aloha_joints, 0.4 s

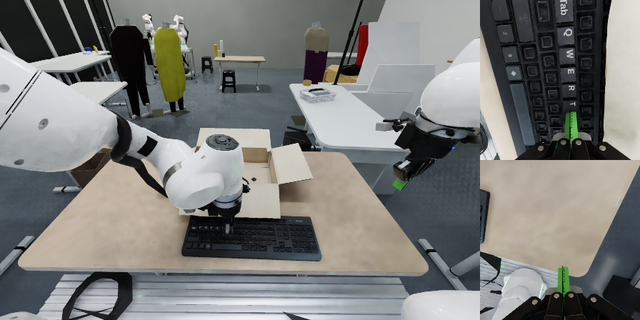R joints -1 -44 -9 -148 -6 104 -24, 314 -474 214, 0 0 -100, 34 -94 0, 0. L joints -49 1 -7 -139 4 142 -143, 291 4 29, 5 0 -100, 100 -3 5, 0. Camera -53 -23 574, 79 -1 -61, 0 -100 2
[-0.853, 0.012, -0.114, -2.425, 0.063, 2.475, -2.503, 0.00, -0.020, -0.766, -0.155, -2.591, -0.108, 1.818, -0.416, 0.00]

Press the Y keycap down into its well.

[-0.847, -0.006, -0.111, -2.405, 0.057, 2.438, -2.455, 0.29, -0.020, -0.766, -0.155, -2.591, -0.108, 1.818, -0.416, 0.00]
